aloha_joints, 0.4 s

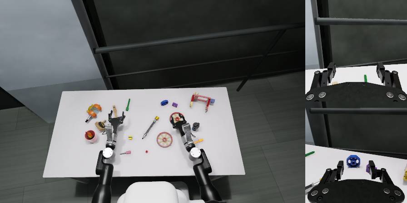R joints -5 15 -12 -96 13 1 3, 524 -178 123, 96 28 -8, 28 -96 0, 45. L joints 0 13 8 -88 -10 -7 -2, 571 195 130, 98 -18 5, -18 -98 1, 67. Camera 50 -2 1277, 46 -3 -89, -6 -100 0
[0.007, 0.229, 0.134, -1.543, -0.166, -0.118, -0.043, 1.00, -0.090, 0.255, -0.207, -1.679, 0.227, 0.013, 0.052, 0.67]

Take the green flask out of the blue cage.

[0.007, 0.229, 0.134, -1.543, -0.166, -0.118, -0.043, 1.00, -0.173, 0.437, -0.101, -1.746, 0.314, 0.113, 0.201, 0.66]
